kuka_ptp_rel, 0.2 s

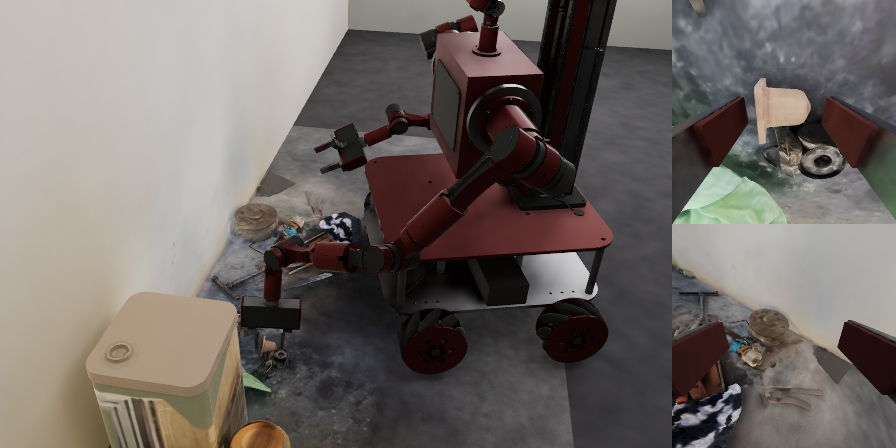R joints 71 -67 -84 -116 14 31 -8, 385 -428 256, 92 -1 -39, 12 -95 30, 92. L joints -125 -100 145 -38 -20 66 50, 585 204 34, 10 2 -100, -99 8 -9, 63. Camera 537 1561 1355, -8 -82 -56, -99 10 0

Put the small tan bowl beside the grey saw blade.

L: PTP_REL {A1 0.33, A2 -0.28, A3 -0.17, A4 2.41, A5 -0.09, A6 -3.18, A7 1.76}
L: GRIP(62.0)
